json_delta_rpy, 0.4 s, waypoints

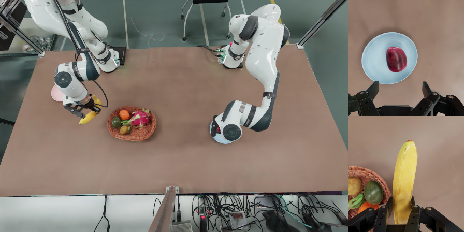R 489 -479 183, -1 -13 -99, -49 -87 11, 35. L 610 371 157, -32 31 -89, -91 15 38, 85. Camera 864 45 1050, -35 -2 -94, 2 100 -3

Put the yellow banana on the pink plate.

{"right": {"position": {"x": -39.7, "y": -65.4, "z": 6.0}, "rotation": {"roll": 3.9, "pitch": -1.3, "yaw": 5.0}, "grip": 0.00}, "left": {"position": {"x": -3.6, "y": -6.0, "z": 1.0}, "rotation": {"roll": -1.5, "pitch": 2.0, "yaw": -0.5}}}
